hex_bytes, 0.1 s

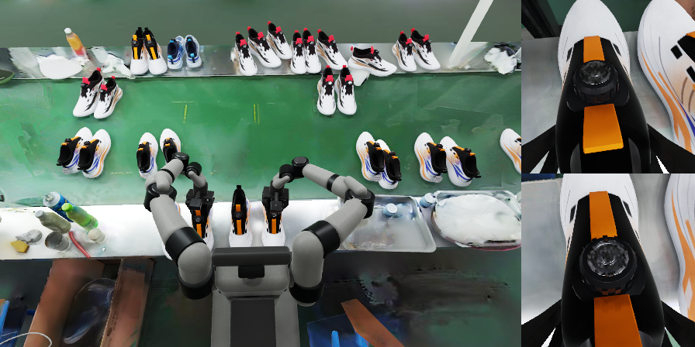R 68 1217 495, -7 90 -42, -100 -4 9, 61. L -237 1220 478, -8 79 -61, -100 -5 8, 62. Camera 1315, 1 88 48, 100 -1 0

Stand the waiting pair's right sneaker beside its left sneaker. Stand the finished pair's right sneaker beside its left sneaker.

8027FB7FF800800800B2A800800800800800800ADA
